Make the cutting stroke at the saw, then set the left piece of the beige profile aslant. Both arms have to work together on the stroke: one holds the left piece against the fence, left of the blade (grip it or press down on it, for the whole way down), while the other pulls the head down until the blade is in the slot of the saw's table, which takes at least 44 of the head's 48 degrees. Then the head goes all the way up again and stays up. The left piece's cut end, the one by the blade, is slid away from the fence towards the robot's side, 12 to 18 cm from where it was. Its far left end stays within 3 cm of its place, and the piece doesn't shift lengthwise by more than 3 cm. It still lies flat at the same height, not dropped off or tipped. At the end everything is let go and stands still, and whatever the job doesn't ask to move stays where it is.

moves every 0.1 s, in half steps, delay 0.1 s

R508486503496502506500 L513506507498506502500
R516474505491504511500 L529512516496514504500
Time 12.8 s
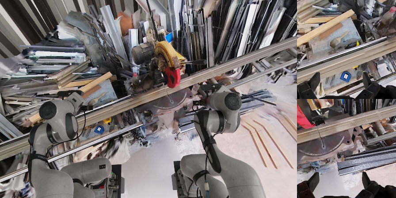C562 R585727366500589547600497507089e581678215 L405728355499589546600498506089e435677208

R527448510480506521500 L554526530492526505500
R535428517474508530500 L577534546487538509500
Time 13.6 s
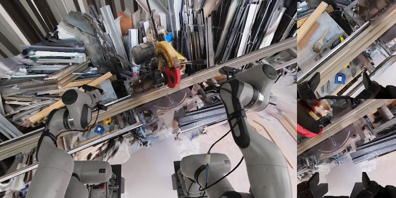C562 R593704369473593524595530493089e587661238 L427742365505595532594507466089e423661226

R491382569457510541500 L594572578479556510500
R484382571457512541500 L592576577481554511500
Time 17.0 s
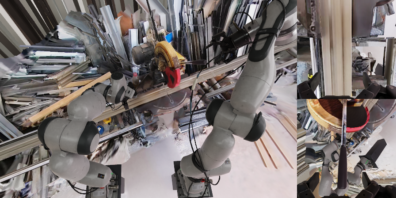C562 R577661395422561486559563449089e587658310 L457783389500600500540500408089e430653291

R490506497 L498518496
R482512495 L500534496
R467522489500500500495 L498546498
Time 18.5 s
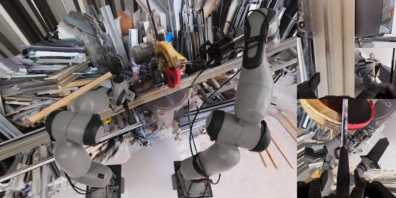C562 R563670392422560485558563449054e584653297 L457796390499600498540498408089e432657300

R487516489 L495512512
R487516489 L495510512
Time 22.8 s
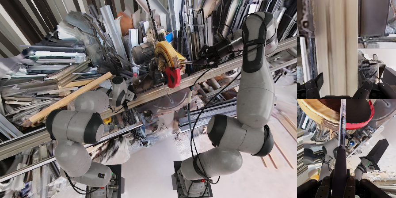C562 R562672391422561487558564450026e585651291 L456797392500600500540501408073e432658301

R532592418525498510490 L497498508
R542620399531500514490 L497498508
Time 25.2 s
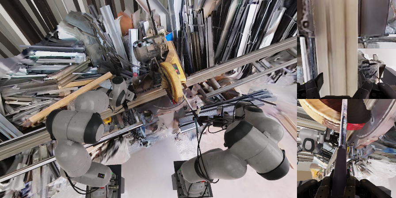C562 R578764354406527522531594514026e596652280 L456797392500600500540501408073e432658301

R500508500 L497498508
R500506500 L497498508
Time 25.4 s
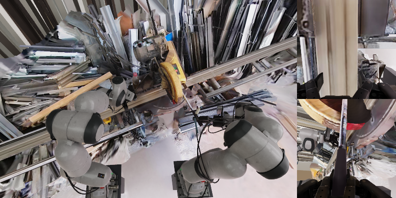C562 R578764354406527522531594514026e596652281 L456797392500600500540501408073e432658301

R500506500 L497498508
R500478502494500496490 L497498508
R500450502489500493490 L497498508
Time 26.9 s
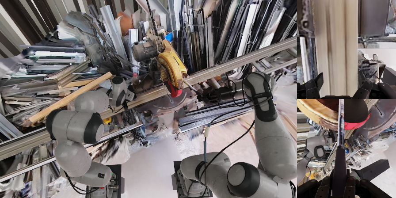C562 R573708366417555504552581474026e593655252 L456797392500600500540501408073e432658301

R458330597462502493490 L497498508
R454334605460502493490 L497498508
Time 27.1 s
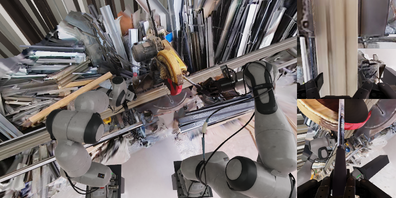C562 R571698371419558499555577467026e593654259 L456797392500600500540501408073e432658301

R453344609462502493490 L497498508
R451354611464502493490 L497498508
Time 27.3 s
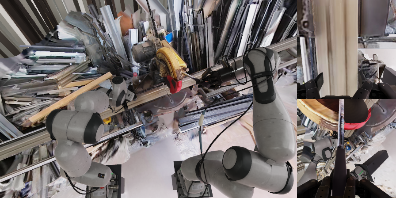C562 R568688377420560495557572461026e591652268 L456797392500600500540501408073e432658301

R456376601468502496490 L497498508
R461394591472502496490 L497498508
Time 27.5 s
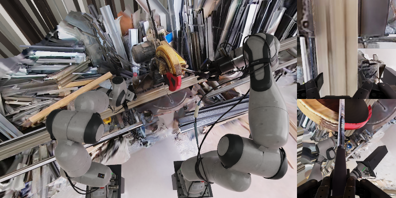C562 R565680383422562490559567455026e588651279 L456797392500600500540501408073e432658301

R468418576478502496490 L497498508
R473434564482502497490 L497498508
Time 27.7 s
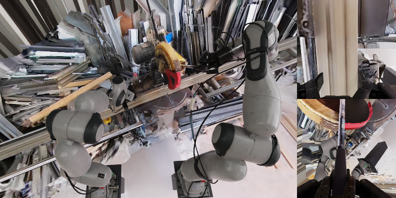C562 R563675388423562487560564451026e586651287 L456797392500600500540501408073e432658301

R480452547488502499490 L500494502
R485466533492502499490 L502490498
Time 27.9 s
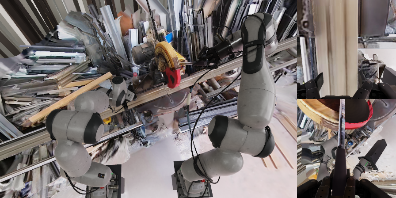C562 R562672391424563484561561450026e584652293 L456797392500600500540501408073e432658301

R488474525 L505486490
R488474527 L507484485
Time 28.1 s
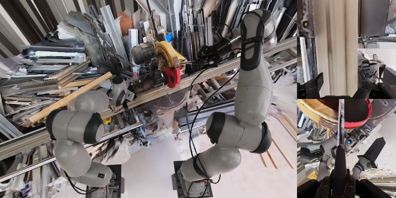C562 R562672391424563482562560450026e584652295 L456797392500600500540501408073e432658301

R488474527500506502490 L515484467
R488474527500506502490 L522484452498502500490
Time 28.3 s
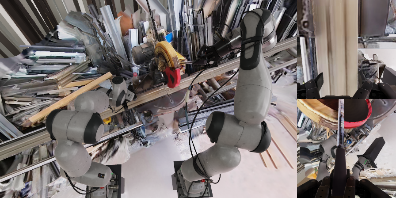C562 R562672391424563482562560450026e584652296 L456797392500600500540501408073e432657301

R488474527500506504490 L530484430498504500490
R488474527500506504490 L537484411
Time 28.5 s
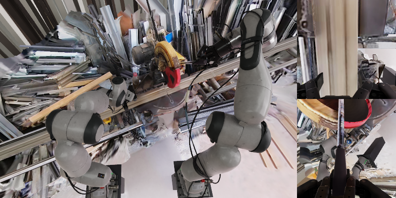C562 R562672391424563482562560450026e584652296 L457797390500600500539500408073e432657300

R488474527500506504490 L544484397498506500490
R488474527500506504490 L547484389
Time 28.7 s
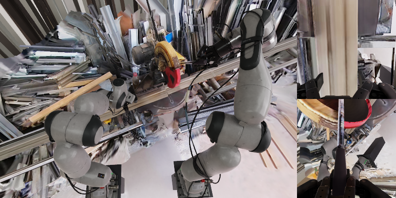C562 R562672391424563482562560450026e584652296 L458797385500600500537500407073e432656297

R488474527500506502490 L547484387498504500490
R488474527500506502490 L545484389498504500490
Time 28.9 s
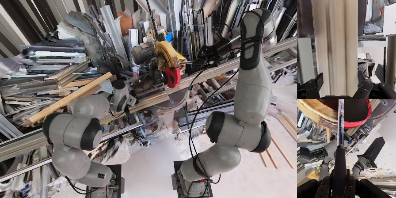C562 R562672391424563482562560450026e584652296 L461797380500600500536500407073e432655294

R488474527500506502490 L540484397
R488474527500506502490 L538484405500504500490
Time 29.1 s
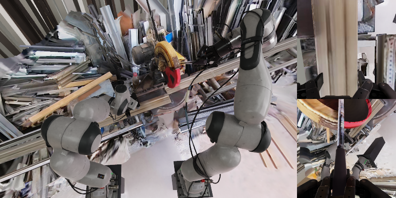C562 R562672391424563482562560450026e584652296 L463797374500600500534500406073e432653291

R488474527500506502490 L530486418
R488474527500506504490 L525486432
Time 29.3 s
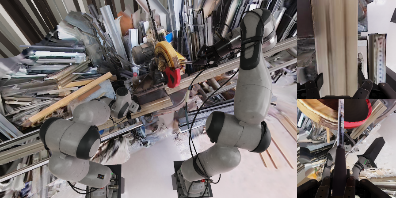C562 R562672391424563482562560450026e584652296 L465797369499600500533500406073e432653288

R488474527500506504490 L520486449
R488474527500506504490 L515486461
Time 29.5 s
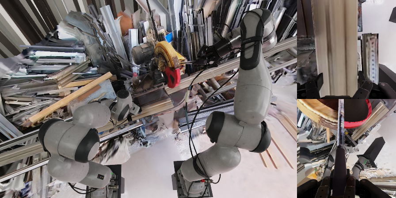C562 R562672391424563482562560450026e584652296 L466797367499600500533500405073e432652286

R488474527500506502490 L510486471
R488474527500506502490 L510486473
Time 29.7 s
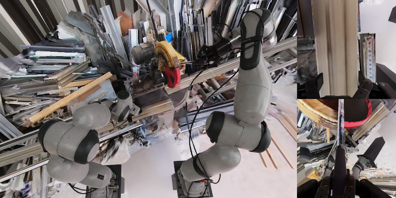C562 R562672391424563482562560450026e583652296 L466797366499600500533500405073e432652286

R488474527500506502490 L510486475
R488474527500506502490 L510486475
R488474527500506502490 L510486475
R488474527500506502490 L510486475
R488474527500506502490 L510486475
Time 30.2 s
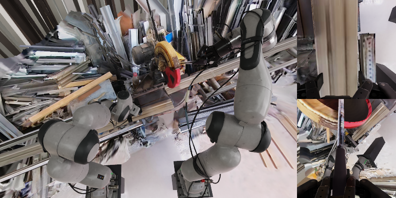C562 R562672391424563482562560450026e583652296 L466797366499600500532500405073e432652285

R488474527500506502490 L508486477
R488474527500506502490 L507486483
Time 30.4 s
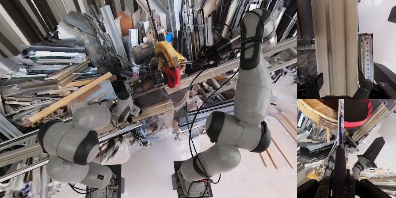C562 R562672391424563482562560450026e583652296 L467797364500600500532500405073e432652284

R488474527500506502490 L503490490
R488474527500506502490 L502492496
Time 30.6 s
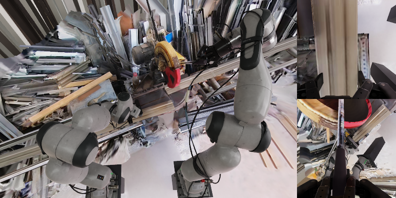C562 R562672391424563482562560450026e583652296 L467796363500600501532501405073e431651283

R488474527500506502490 L500494498
R488474527500506502490 L500494500
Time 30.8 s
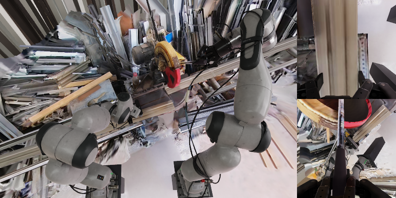C562 R562672391424563482562560450026e583652296 L467796363500600501532501405073e431651282

R488474527500506502490 L500494500
R493484517504506504540 L500500500
R495492510506506506540 L500504500
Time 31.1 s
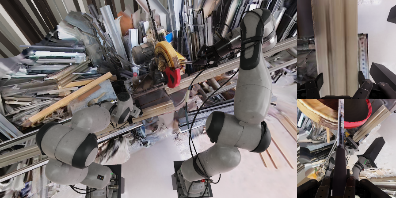C562 R562672391424563482562560450026e583652296 L467796363500600501532501405073e431651282

R497492510506506506540 L500508500
R500492506504506504540 L500510500
